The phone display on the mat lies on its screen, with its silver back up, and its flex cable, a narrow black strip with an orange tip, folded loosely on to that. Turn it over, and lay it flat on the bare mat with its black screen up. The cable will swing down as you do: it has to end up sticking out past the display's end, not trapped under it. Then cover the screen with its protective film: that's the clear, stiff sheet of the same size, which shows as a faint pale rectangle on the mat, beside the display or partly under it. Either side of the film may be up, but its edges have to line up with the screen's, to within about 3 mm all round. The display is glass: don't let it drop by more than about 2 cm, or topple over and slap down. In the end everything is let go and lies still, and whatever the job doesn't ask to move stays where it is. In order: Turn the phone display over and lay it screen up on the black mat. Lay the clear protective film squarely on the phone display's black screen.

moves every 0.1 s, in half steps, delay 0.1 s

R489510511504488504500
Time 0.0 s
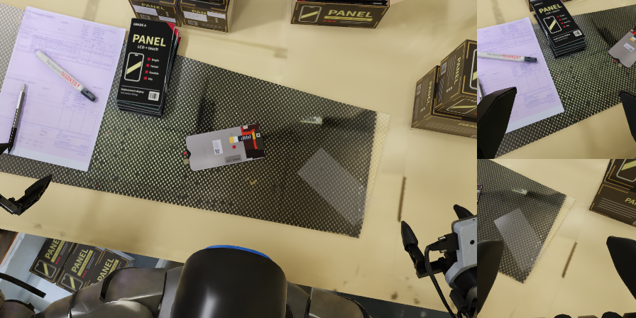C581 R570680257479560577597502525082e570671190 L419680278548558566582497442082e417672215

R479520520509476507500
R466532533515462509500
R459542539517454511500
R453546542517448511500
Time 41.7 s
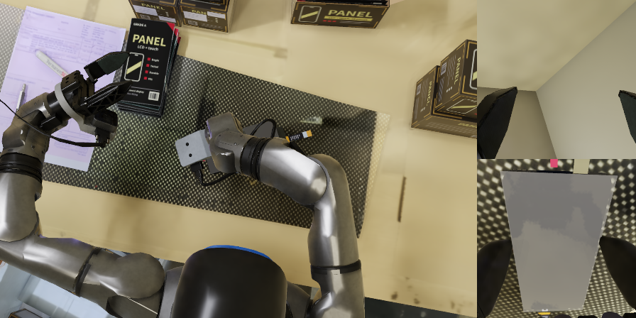C581 R495728290500600499472501596069e524660268 L458672313589479541479561576081e422663252

R500500498498500500513
R500500500500500500508
hold
hold
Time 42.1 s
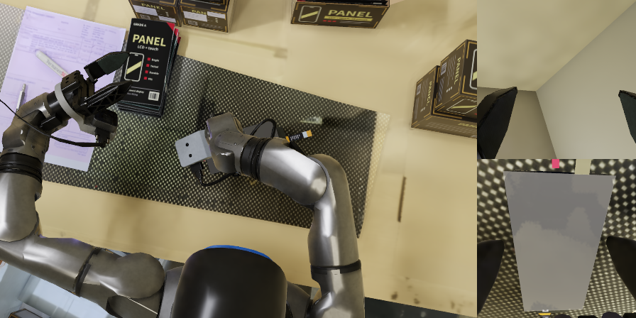C581 R494728290500600499471501596081e524659268 L458672313589479541479561576081e422663252

hold
R500492500
R500486500
R500462500
R498440500
R498426498
R496426496
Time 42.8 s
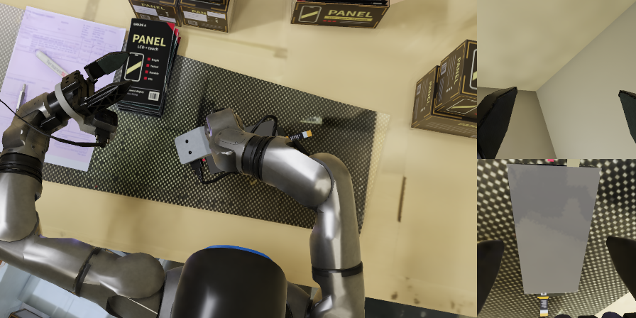C581 R495721291501600500471500596081e524655267 L458672313589479541479561576081e422663252

R496440496
R496452496
R498474496
R498486498
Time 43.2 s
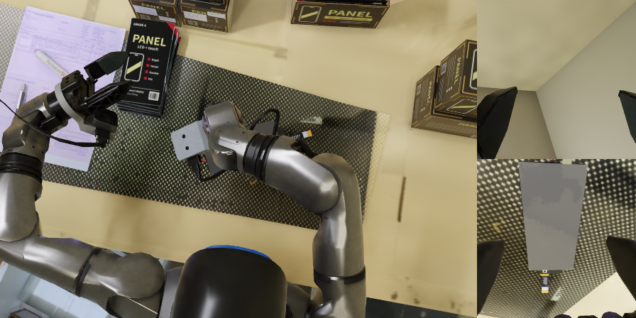C581 R495712291501600500472501596081e525649265 L458672313589479541479561576081e422663252

R498494498
R496494500
R498494500
R496494500
R496494500
hold
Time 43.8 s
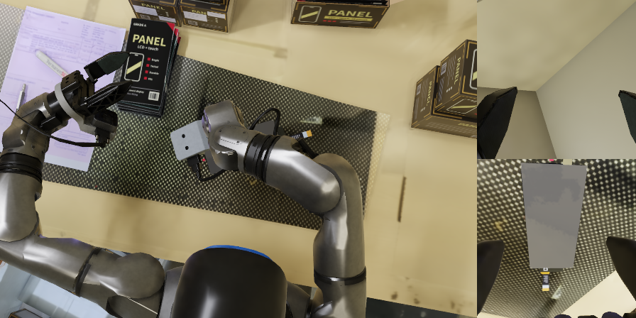C581 R495711290501600499472501596081e525649265 L458672313589479541479561576081e422663252

hold
hold
hold
hold
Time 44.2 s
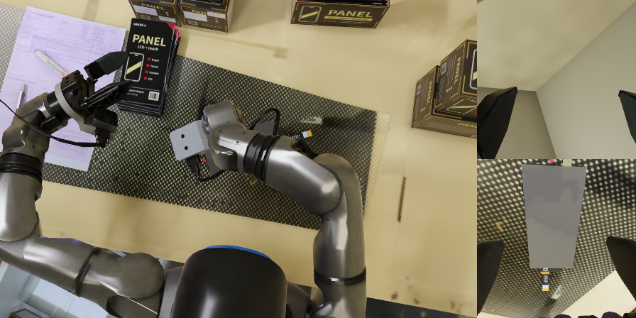C581 R495711290501600499471501596081e525648265 L458672313589479541479561576081e422663252

hold
hold
hold
hold
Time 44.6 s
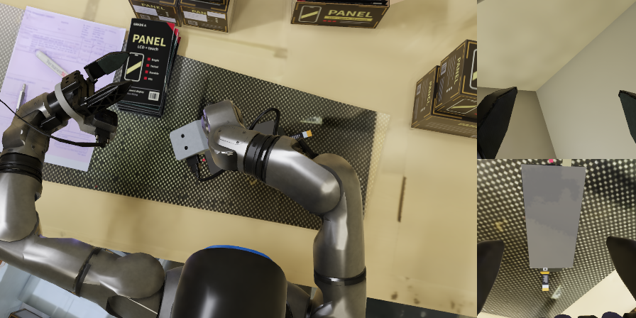C581 R495711290501600499471501596081e525648265 L458672313589479541479561576081e422663252

hold
hold
hold
hold
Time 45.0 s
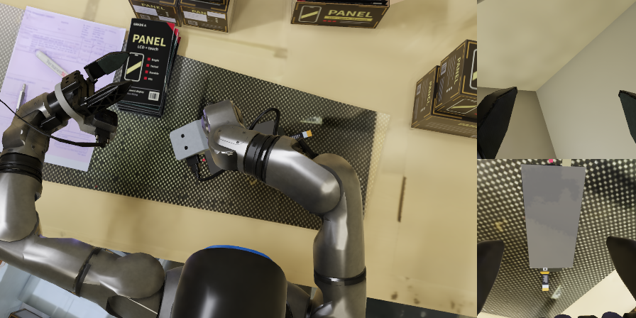C581 R495711291501600499472501596081e525648265 L458672313589479541479561576081e422663252

done
